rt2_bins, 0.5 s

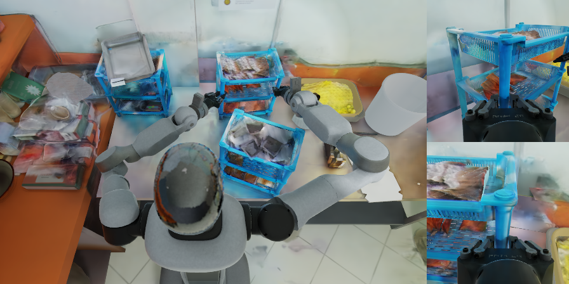R 723 -364 223, 81 15 -56, 18 -98 0, 25. L 689 -100 216, 76 -58 -30, -61 -79 0, 21. Camera -182 -44 1193, 51 0 -86, 0 -100 0

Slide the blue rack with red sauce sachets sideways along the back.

0 126 92 130 128 126 117 255 135 92 129 128 128 119 255
